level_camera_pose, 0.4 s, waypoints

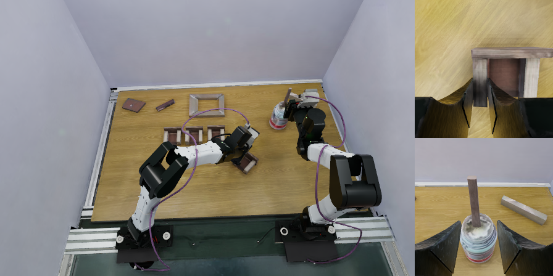R 330 764 644, -6 2 100, 100 -1 6, 46. L 114 932 488, 42 78 46, 72 2 -69, 17. Camera 970, -2 85 53, 100 2 0
R582691411494502600600499506046 L529733372542578546572502431017

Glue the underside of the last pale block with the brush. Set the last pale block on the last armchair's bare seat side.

L525741369536584541572502431000
